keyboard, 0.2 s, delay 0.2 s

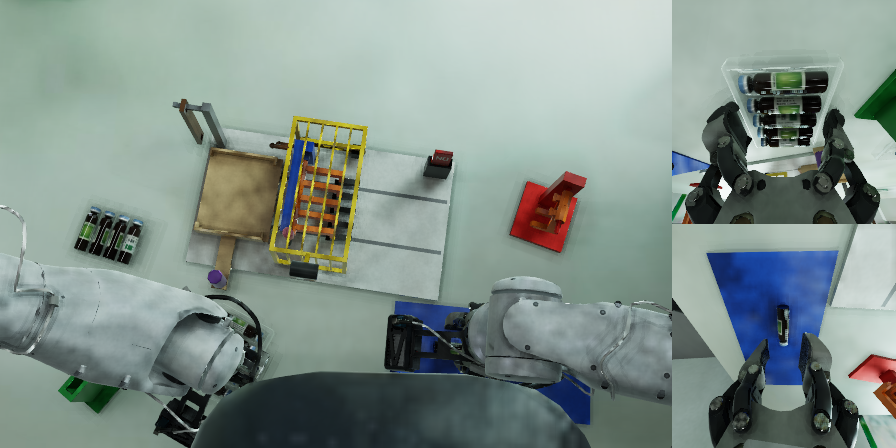R 174 968 64, -10 99 1, 9 0 100, 39. L -159 1020 54, 0 100 1, -88 0 47, 95. Camera 1028, 0 97 24, 100 0 0

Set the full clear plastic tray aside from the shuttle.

L> w1 z21
